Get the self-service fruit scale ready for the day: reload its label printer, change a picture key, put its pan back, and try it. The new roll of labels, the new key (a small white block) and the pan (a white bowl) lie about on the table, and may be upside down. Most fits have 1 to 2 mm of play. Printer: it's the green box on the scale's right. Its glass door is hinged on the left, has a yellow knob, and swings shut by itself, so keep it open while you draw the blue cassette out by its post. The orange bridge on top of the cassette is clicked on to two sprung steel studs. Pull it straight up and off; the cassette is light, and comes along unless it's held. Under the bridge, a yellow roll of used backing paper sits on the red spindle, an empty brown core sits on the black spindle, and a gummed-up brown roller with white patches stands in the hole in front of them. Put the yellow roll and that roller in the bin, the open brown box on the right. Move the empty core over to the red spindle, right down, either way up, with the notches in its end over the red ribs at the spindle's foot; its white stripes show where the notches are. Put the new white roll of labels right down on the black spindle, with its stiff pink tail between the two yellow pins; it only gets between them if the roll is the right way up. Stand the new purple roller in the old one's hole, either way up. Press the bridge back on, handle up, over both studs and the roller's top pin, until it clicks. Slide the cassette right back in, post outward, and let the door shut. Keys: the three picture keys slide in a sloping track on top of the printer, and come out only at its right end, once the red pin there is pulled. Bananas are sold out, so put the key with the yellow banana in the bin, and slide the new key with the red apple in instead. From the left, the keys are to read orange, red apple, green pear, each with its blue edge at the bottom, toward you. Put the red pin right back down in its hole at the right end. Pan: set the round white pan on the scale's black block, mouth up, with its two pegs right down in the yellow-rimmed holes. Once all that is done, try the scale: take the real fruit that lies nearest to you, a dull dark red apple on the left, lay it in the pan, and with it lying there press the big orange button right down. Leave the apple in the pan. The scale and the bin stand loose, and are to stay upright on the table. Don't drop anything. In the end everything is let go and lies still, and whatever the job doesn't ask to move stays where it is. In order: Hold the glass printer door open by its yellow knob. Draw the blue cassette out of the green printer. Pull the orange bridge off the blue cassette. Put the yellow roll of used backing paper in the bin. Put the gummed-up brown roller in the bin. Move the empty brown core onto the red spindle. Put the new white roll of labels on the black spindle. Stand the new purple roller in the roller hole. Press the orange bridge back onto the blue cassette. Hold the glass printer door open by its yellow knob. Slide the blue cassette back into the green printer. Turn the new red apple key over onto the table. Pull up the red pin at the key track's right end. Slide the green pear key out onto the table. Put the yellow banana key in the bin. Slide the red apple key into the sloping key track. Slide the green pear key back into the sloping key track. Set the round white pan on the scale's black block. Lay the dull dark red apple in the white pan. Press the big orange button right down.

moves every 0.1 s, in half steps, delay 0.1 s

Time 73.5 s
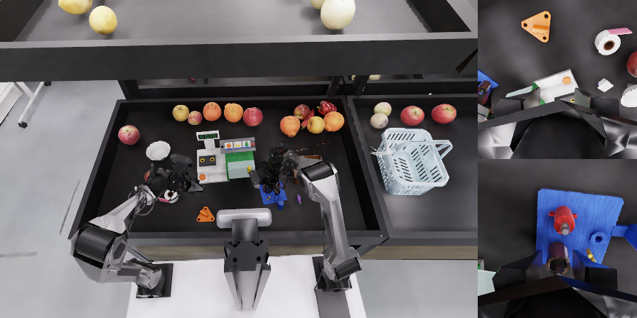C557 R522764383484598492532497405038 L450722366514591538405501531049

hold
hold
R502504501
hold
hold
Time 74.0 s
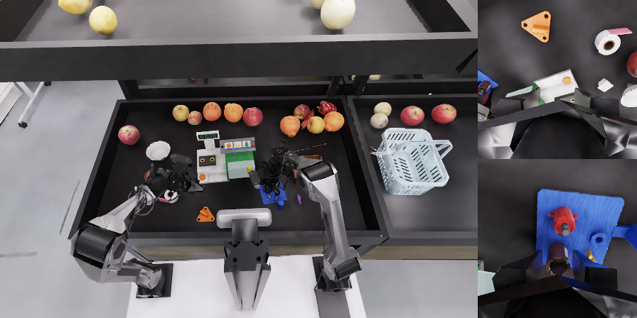C557 R522765383484598492532498405038 L450722366514591538405501531049

hold
R501500498500502500461
R500500500500502500461
R500498500500500500473
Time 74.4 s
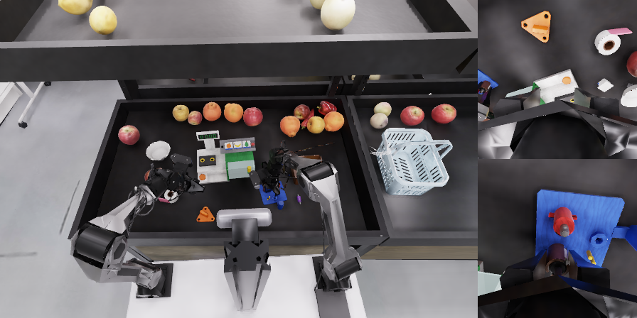C557 R522765383484598492532498405027 L450722366514591538405501531049

R500498500500500500473
R500500500500500500473
R500478500
R500458500
R500442500
R500430500
R502428501
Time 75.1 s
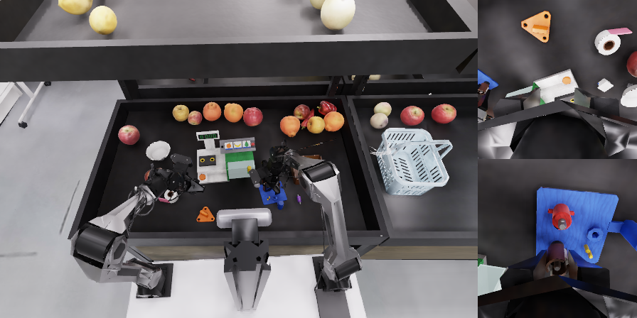C557 R522759383484598492531497405027 L450722366514591538405501531049

R503426502
R503446502
R502466504
R500482503
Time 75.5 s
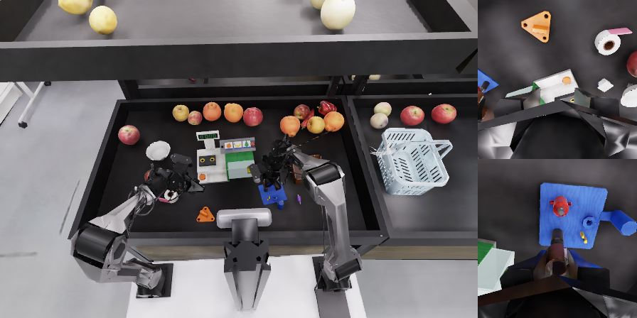C557 R521752383484598492532497405027 L450722366514591538405501531049

R500488503
R502488504
R502488504
R502488504
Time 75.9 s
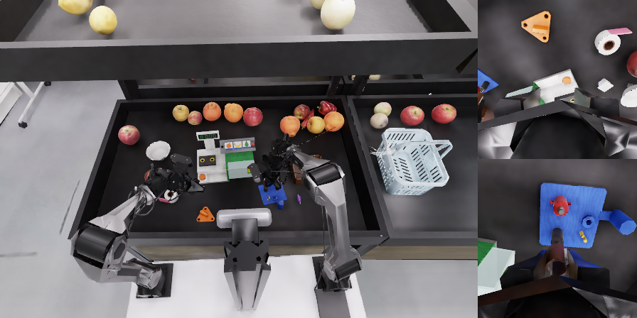C557 R522751383484598492532497405027 L450722366514591538405501531049

R502492501
R500496500
hold
hold
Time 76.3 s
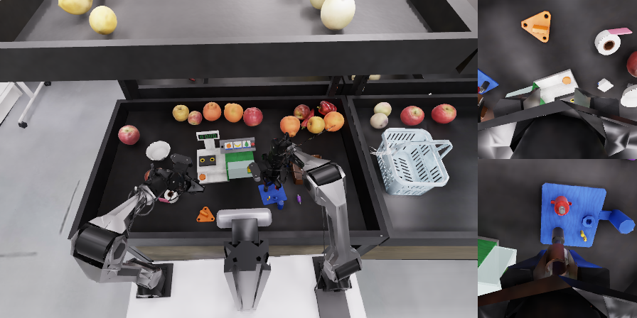C557 R522750383484598492532498405027 L450722366514591538405501531049

hold
R509500502503516502490
R518502503506530505490
R522504507508540506490
R526506512508546509490
R525506514510546510490
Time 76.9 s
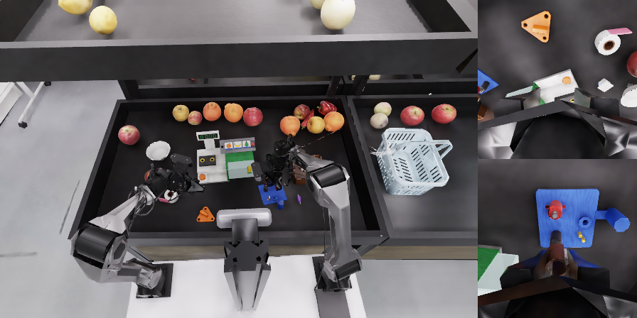C557 R525750383482598498516500401027 L450722366514591538405501531049

R525506514510546510490
R525506514510548510490
R526506515510548510490
R518504516510534507490
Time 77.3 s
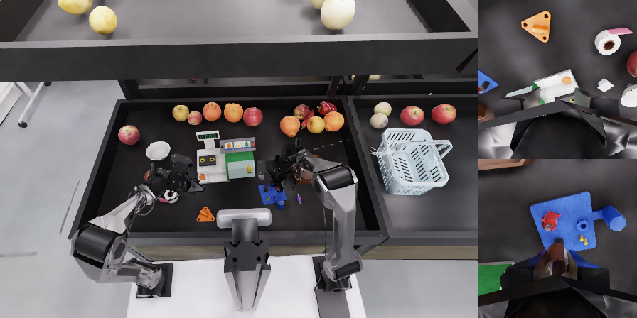C557 R529750383479598504495503400027 L450722366514591538405501531049

R516504515510530507490
R516506515510530507490
R516506515508532506490
R518506516508532506490
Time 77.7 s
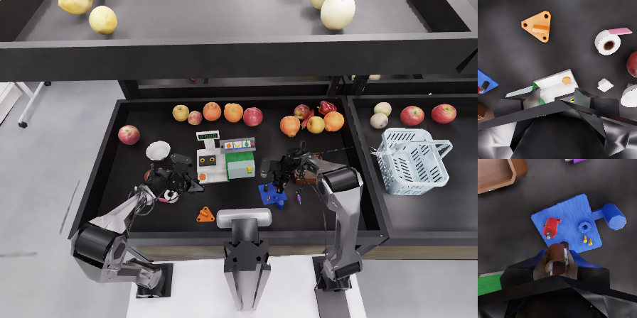C557 R531750383478597511479506402027 L450722366514591538405501531049

R520506517511534506490
R521506518511534506490
R515506516509524504490
R510504517508516503490
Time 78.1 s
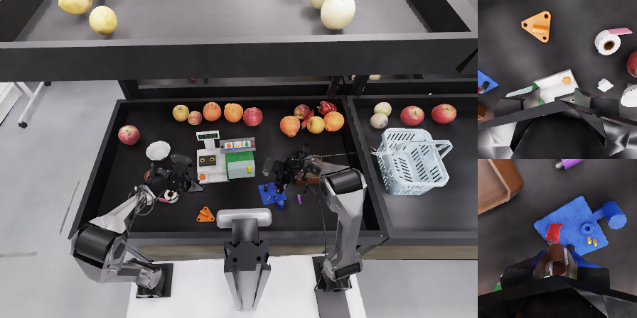C557 R534750384478596516464508407027 L450722366514591538405501531049

R506504515506508502490
R505504514506506502490
R505504514506506502490
R505504514506506502490
